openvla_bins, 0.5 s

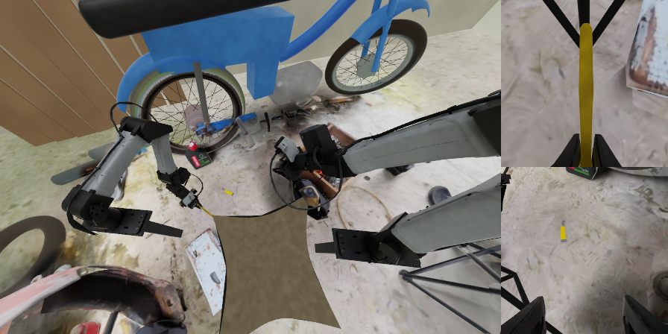R 110 -7 568, -56 7 82, 55 -71 44, 52. L -272 210 796, 63 68 38, -57 73 -37, 10. Camera 937, -5 -49 -87

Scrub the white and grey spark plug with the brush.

99 144 155 131 110 106 121 146 102 127 126 111 100 0
